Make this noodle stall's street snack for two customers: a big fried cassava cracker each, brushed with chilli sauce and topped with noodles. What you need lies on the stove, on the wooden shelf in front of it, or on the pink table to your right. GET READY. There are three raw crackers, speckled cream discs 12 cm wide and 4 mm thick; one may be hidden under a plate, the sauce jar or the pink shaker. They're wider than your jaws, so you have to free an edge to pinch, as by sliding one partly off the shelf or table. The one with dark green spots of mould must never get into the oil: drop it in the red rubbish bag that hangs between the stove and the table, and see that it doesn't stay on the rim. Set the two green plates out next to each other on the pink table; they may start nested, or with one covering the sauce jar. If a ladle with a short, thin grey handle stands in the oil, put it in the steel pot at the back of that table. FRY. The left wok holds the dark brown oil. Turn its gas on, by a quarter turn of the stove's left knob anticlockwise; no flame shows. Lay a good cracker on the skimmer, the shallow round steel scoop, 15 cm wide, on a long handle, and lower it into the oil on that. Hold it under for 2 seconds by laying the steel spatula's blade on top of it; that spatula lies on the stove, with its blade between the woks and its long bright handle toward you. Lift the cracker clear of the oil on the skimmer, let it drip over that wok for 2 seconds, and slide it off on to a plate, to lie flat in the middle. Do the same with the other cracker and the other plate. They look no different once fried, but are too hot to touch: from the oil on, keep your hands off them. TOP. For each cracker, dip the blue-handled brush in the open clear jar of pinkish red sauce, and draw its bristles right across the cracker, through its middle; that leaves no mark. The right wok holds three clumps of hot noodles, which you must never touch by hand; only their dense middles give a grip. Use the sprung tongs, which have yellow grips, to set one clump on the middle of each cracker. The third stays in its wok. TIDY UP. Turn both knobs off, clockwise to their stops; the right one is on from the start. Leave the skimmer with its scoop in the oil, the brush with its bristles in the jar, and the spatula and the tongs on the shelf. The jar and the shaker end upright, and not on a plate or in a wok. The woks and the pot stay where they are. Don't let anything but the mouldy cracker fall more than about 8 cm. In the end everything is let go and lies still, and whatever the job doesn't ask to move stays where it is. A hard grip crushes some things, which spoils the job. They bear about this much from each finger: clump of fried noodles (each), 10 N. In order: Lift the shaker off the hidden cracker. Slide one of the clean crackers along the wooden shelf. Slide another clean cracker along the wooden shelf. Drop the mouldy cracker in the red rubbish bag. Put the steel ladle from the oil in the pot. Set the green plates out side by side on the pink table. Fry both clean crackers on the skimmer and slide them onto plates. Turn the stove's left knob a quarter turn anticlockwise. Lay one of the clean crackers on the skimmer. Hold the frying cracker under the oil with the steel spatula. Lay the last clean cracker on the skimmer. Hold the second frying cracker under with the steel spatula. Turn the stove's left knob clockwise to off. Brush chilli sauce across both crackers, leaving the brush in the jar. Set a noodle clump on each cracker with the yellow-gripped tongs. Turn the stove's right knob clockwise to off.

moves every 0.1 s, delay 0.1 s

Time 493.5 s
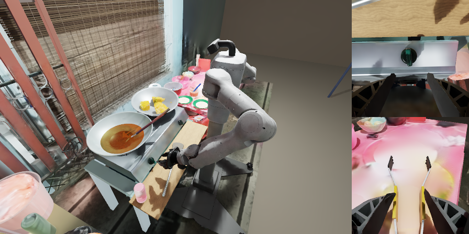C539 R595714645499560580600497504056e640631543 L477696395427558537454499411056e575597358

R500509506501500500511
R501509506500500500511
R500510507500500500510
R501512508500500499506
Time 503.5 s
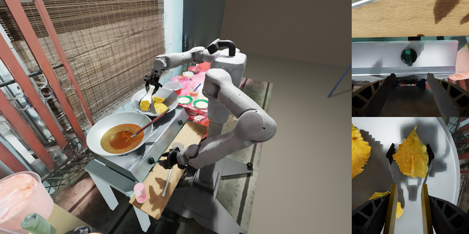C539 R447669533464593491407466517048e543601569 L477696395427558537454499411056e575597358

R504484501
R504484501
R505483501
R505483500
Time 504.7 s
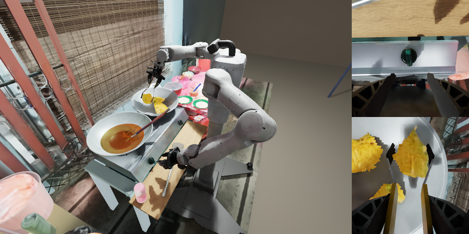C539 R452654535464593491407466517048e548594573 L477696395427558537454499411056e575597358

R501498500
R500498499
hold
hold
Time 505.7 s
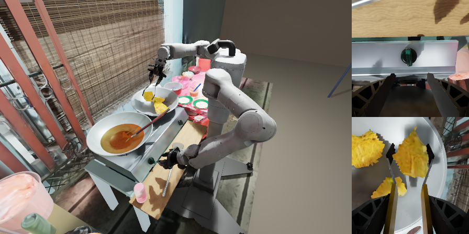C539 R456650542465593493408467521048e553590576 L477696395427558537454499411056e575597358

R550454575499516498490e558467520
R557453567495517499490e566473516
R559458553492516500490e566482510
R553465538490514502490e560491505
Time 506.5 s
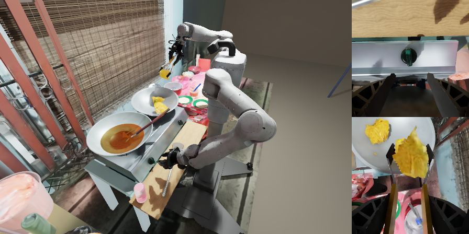C539 R490623577464593489421476556048e592578585 L477696395427558537454499411056e575597358

R501502501
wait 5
R504519512499503497490e500504501
R519567540498512488490e499512502
R549622568498521478490e500521503
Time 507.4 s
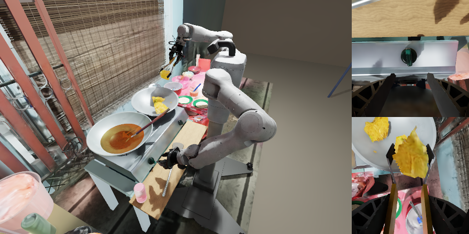C539 R492629582467594490422479559048e592579585 L477696395427558537454499411056e575597358

R542589547499514483490e501515502
R564593546501514480490e502516501
R583601553504515478490e502518501
R571576536502511482490e504514501
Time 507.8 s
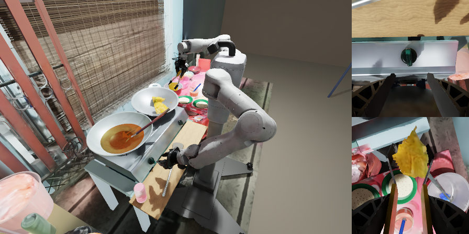C539 R512669605491600497434497575048e592585586 L477696395427558537454499411056e575597358

R542537517501506490490e502507500
R516515508501502496490e500503500
R511510503500501497490
hold
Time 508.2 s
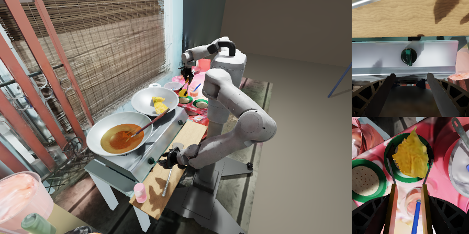C539 R529686613505600499441504581048e593588586 L477696395427558537454499411056e575597358

hold
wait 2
R500506500
R500512500
R501515500
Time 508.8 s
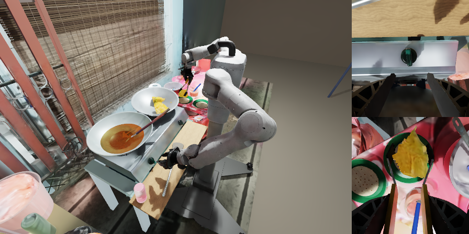C539 R529687613505600499441504580048e592589586 L477696395427558537454499411056e575597358

R501514499
R501514499
R500515500
R500515500
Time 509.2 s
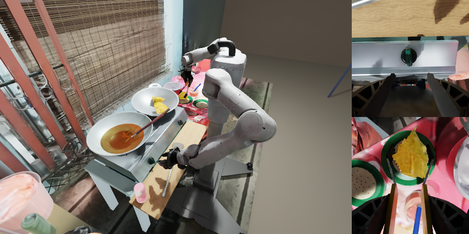C539 R529693612505600499441504580048e590590586 L477696395427558537454499411056e575597358

R501515500
R501511500
R501510500
R500512500
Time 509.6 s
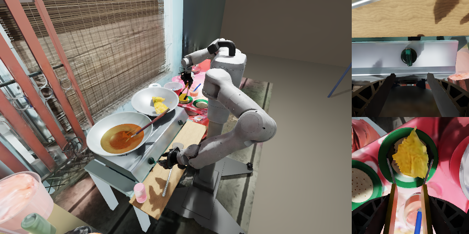C539 R529698612506600499441504580048e588592586 L477696395427558537454499411056e575597358

R500511500
R500508500
R500504500500500500514
R500501500500500500512
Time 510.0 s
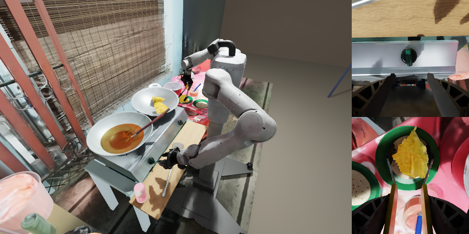C539 R529702612506600499441504580050e586593586 L477696395427558537454499411056e575597358

R500500500500500500507
hold
hold
hold
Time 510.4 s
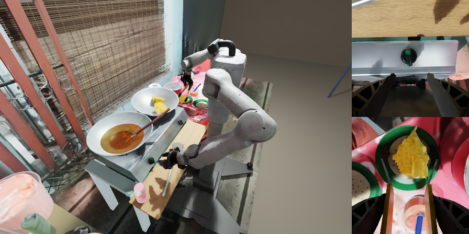C539 R529702612506600499441504580061e586593586 L477696395427558537454499411056e575597358

R500494500
R500488500
R501491501
R501491501
R502488500
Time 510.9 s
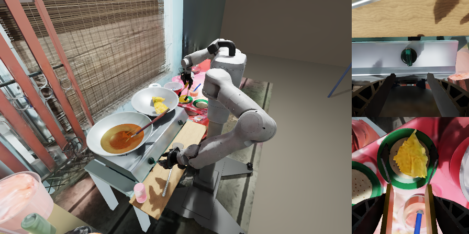C539 R528698612505600499440504580061e588592586 L477696395427558537454499411056e575597358

R501488501
R501489500
R502487500
R501485501
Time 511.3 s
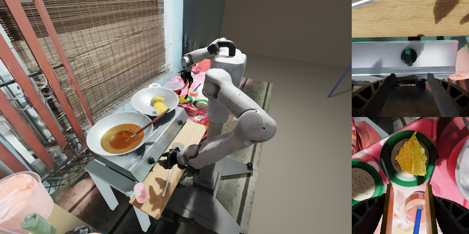C539 R528693612506600499440504580061e590590586 L477696395427558537454499411056e575597358

R501487501
R501488501
R502487500
R501486500
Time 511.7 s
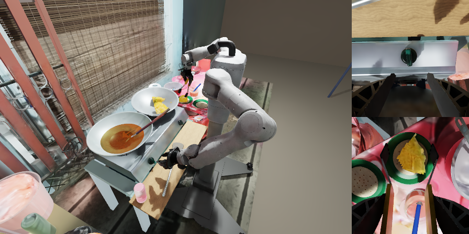C539 R528688612506600499440504580061e592589586 L477696395427558537454499411056e575597358

R501489500
R501495501
hold
hold
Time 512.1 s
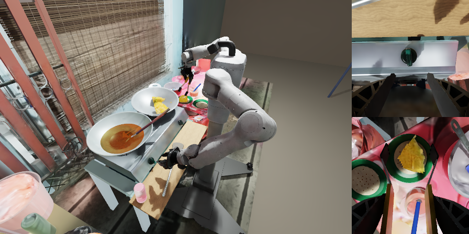C539 R528684612505600499440504580061e593588586 L477696395427558537454499411056e575597358

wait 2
R498499501501501501500e502499500
R490494501502501505500e503496500
R479487499503502509500e505492499
R471481500505503512500e506490499
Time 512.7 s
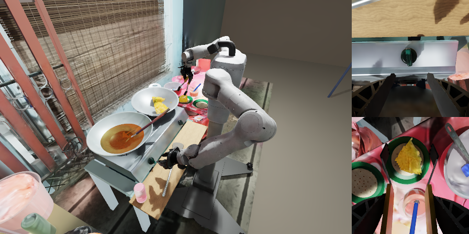C539 R526683613501600501442500581061e594587586 L477696395427558537454499411056e575597358

R465475500506503514500e507487498
R465470499507504516500e510486498
R466466499508506517500e512486497
R470464498507507516500e514487496
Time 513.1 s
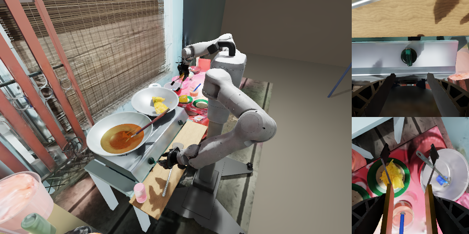C539 R512672613480597511449480584061e597582585 L477696395427558537454499411056e575597358

R475464497506507515500e514488496
R481466497506507514500e514490496
R487469496506507512500e514492496
R491473496504506510500e512494496
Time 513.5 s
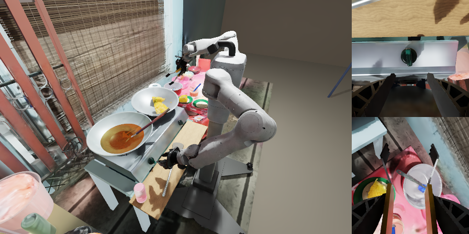C539 R502658612461589523465463586061e603578584 L477696395427558537454499411056e575597358

R494478496503505507500e510496497
R497484497503505505500e507498498
R498491497501503503500e505499498
R500497498e502500499
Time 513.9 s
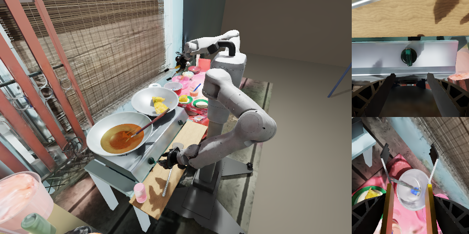C539 R500651611455584530475457587061e606576582 L477696395427558537454499411056e575597358

hold
hold
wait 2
R498499499500500501500e500500500
R495497497501500502500e498498500
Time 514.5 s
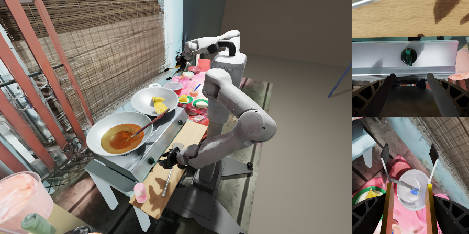C539 R500650611455584530476457587061e607576582 L477696395427558537454499411056e575597358

R489493495502500502500e495495500
R484489492502500503500e490491501
R479487488502500504500e487488500
R476487484502500504500e484487500
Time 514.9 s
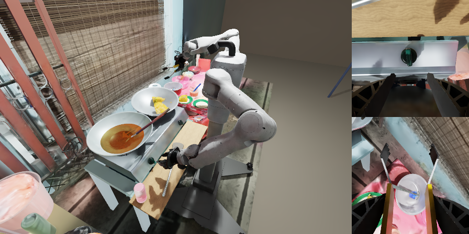C539 R495647608452582532479454586061e604574582 L477696395427558537454499411056e575597358

R473487479502500505500e480486500
R471488474502500505500e477487500
R471491468501500504500e473488500
R471495462e469489499
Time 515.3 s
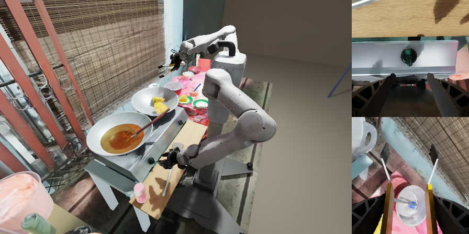C539 R485642600447577534484451586061e596568582 L477696395427558537454499411056e575597358

R474500457500500502500e467491498
R477505453499501501500e465494498
R482510449498500499500e464497497
R486512446498499497500e463500496
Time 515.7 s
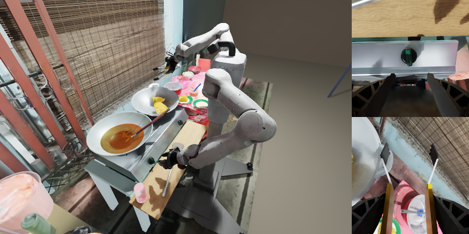C539 R475642583446577535487452587061e583565581 L477696395427558537454499411056e575597358

R492515445498500496500e463502495
R498517445498500495500e464505494
R503518446498499494500e466508493
R507518448498498494500e469509493
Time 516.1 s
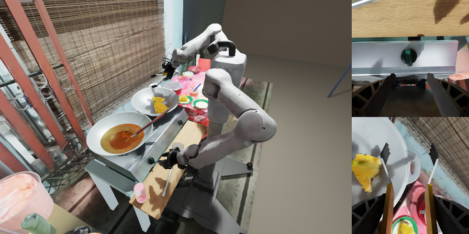C539 R474648562452581534485455588061e569566579 L477696395427558537454499411056e575597358

R510516452498498493500e471510493
R512514458499498493500e474511493
R511511464499498494500e478510493
R511510470499498495500e483509494
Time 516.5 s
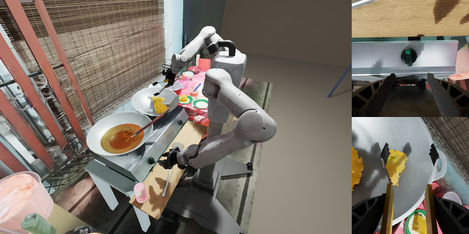C539 R479655544460586532480458589061e558570576 L477696395427558537454499411056e575597358

R508506478499499497500e487507495
R505504486499499498500e492505497
R501501493e496502498
R500500497
